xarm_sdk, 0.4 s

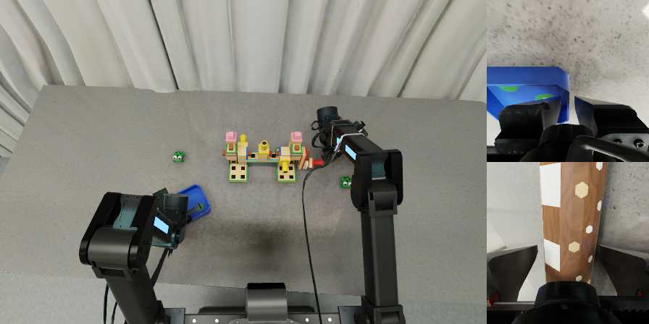R 544 -329 35, 25 -61 -75, -34 67 -66, 76. L 308 266 22, 44 23 -86, -47 88 0, 19. Camera 55 30 936, 43 1 -90, -1 -100 -2
right.set_servo_cartesian([543.7, -328.8, 35.4, -138.4, -2.3, -155.0])
right.set_gripper_position(766)
left.set_servo_cartesian([308.0, 265.9, 22.1, -179.9, 30.1, -151.9])
left.set_gripper_position(189)

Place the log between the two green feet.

right.set_servo_cartesian([543.5, -330.0, 35.7, -138.9, -1.6, -154.9])
right.set_gripper_position(224)
left.set_servo_cartesian([308.3, 265.8, 22.2, -179.8, 30.1, -151.9])
left.set_gripper_position(200)
